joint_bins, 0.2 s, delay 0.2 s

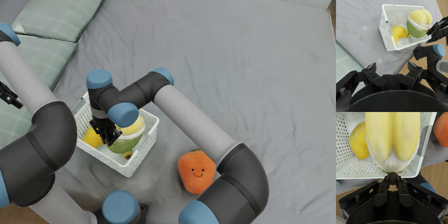R joints -125 -66 71 -86 -78 69, 199 370 270, -25 0 -97, -24 -97 6, 15. L joints -123 -72 67 -62 -105 90, 224 724 345, 0 -46 -89, -50 -77 40, 85. Camera -150 36 1180, 50 14 -86, 28 -96 0

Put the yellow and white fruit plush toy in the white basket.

128 128 129 127 128 128 0 128 128 128 128 128 128 255
